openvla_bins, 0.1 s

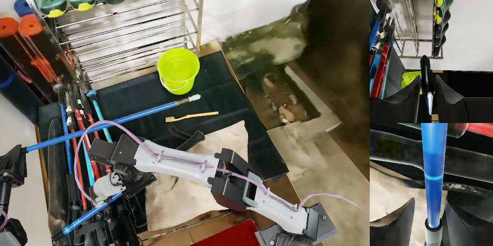R -125 171 867, -11 53 84, -61 -70 37, 40. L -450 76 762, -12 -89 44, -2 -44 -90, 20. Camera 886, 0 -42 -91

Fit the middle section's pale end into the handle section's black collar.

128 128 128 128 128 128 116 128 128 128 128 128 128 0
